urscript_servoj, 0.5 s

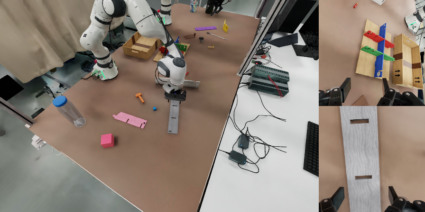R joints 17 37 -21 -108 21 141 54, 626 -552 29, -2 1 -100, -94 -34 2, 80. L joints 14 25 -26 -91 -29 93 62, 545 289 304, -42 -57 -71, -77 -19 61, 60. Camera 852 -1152 858, -30 50 -81, 88 48 -2
servoj([0.2972, 0.6463, -0.3649, -1.8865, 0.3641, 2.4560, 0.9475]) # right
rq_move(25) # right
servoj([0.2462, 0.4431, -0.4624, -1.5905, -0.5130, 1.6144, 1.0798]) # left
rq_move(83) # left

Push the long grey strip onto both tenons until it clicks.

servoj([0.2801, 0.6983, -0.3448, -1.8660, 0.3757, 2.5076, 0.9127]) # right
